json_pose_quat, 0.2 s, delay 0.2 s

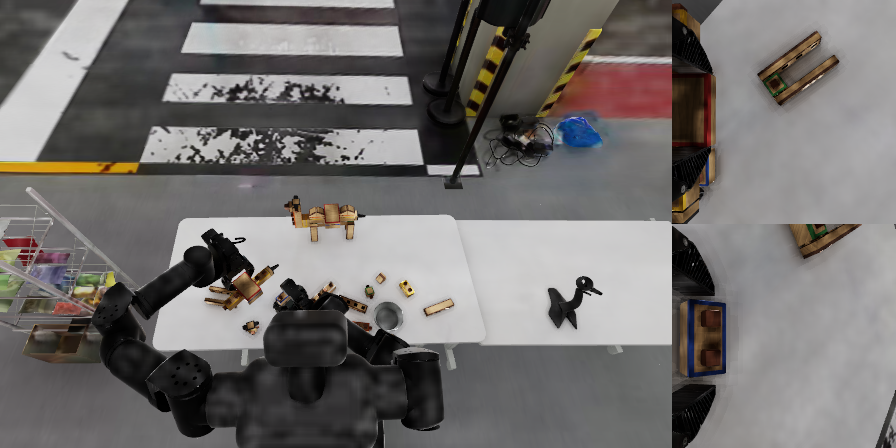R 447 129 17, 51 49 -70, 69 -73 0, 78. L 441 266 207, 0 0 -100, 68 -74 0, 63. Camera -94 -38 1429, 53 -4 -85, -4 -100 2
{"right": {"position": [0.447, 0.129, 0.017], "rotation": [0.143, -0.858, -0.342, -0.357], "gripper": 0.078}, "left": {"position": [0.441, 0.266, 0.207], "rotation": [0.000, -0.932, -0.362, -0.001], "gripper": 0.063}}

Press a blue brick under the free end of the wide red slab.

{"right": {"position": [0.444, 0.127, 0.022], "rotation": [0.143, -0.858, -0.342, -0.356], "gripper": 0.080}, "left": {"position": [0.440, 0.266, 0.207], "rotation": [0.001, -0.932, -0.362, -0.002], "gripper": 0.048}}
